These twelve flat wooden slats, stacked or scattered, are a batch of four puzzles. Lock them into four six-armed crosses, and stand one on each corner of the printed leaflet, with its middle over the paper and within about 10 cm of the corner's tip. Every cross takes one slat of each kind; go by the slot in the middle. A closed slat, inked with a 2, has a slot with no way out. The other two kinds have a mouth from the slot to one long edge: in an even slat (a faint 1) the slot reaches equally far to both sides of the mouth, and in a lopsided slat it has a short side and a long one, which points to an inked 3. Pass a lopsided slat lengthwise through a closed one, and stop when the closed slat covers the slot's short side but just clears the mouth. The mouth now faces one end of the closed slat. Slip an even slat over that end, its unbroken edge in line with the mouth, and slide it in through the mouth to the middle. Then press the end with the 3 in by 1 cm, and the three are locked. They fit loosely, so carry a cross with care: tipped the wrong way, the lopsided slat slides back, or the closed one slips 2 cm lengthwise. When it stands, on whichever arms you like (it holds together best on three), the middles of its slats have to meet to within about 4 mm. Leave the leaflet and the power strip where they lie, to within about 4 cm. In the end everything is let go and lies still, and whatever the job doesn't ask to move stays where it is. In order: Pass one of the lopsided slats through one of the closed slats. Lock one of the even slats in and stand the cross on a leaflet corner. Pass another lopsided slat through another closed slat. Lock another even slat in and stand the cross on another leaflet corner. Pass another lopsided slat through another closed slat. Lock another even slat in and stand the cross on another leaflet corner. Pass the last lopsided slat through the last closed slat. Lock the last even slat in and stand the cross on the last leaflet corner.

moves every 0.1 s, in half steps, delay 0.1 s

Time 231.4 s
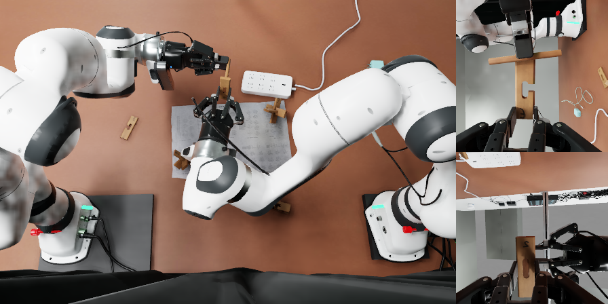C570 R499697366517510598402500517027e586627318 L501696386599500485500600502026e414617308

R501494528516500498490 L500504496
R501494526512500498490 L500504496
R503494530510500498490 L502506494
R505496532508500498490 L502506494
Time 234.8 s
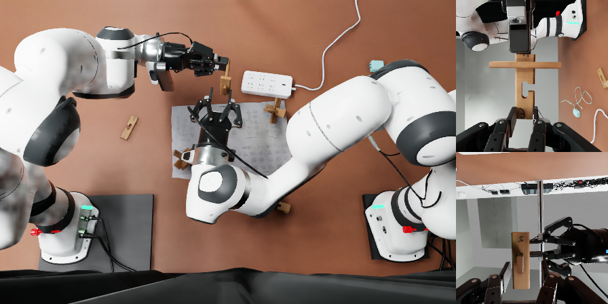C570 R496697363513501599401499513048e583629316 L501697385599500485500600501026e413617308

R514534420483510528500
R518546422477512537500
R519542442481512530500
R519550444477510535500
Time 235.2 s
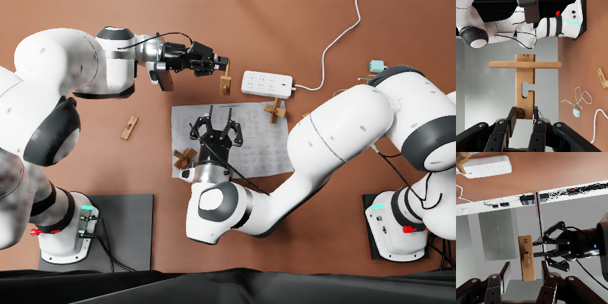C570 R497700351512510599401489513048e583629314 L501697385599500485500600501026e413617308

R521558443475510539500
R529564441469512543500
R535564441467514545500
R541558445467516547500
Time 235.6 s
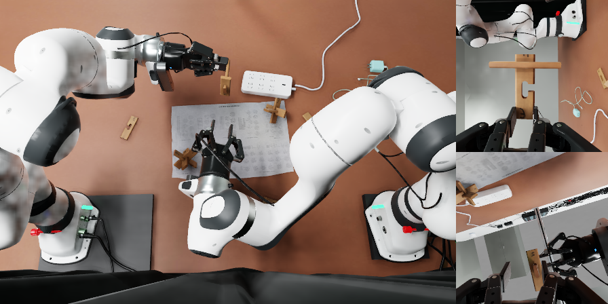C570 R498708343510524597405473517048e584628313 L501697385599500485500600501026e413617308

R545550449467516547500
R551546451469518547500
R555542453469520547500
R557538455469522545500
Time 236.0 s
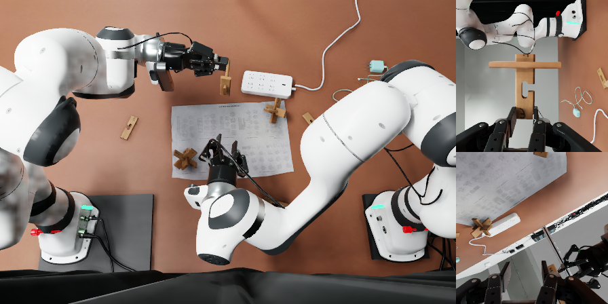C570 R502716335508541591414457527048e588624314 L501697385599500485500600501026e413617308

R559534457467522545500
R559532459467524543500
R561528461469526543500
R561526463469528541500
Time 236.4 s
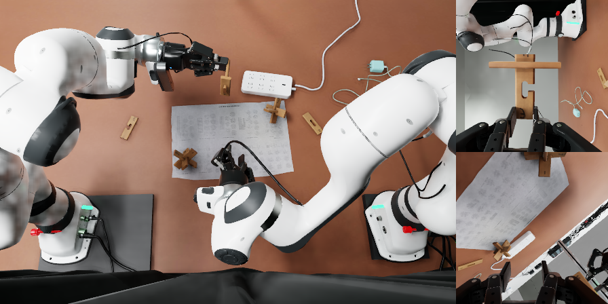C570 R507723329504558582427446542048e596618314 L501697385599500485500600501026e413617308

R561524463469530539500
R559522463469532539500
R559518465471532537500
R557516465471534537500
